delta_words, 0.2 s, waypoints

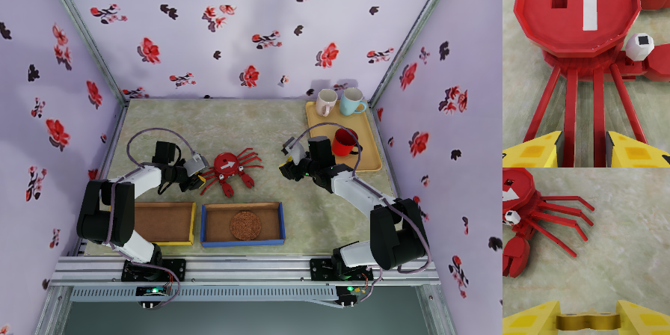R 135 830 511, -54 65 54, 70 -2 72, 37. L -176 900 494, 58 74 34, 45 6 -89, 28. Camera 949, 1 86 51, 100 -1 0

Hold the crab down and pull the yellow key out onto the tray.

R right 41 up 26 away 13 tipaway 8 cw 16 tipleft 3 close 10 L left 1 down 3 near 13 tipnear 2 tipleft 1 close 11
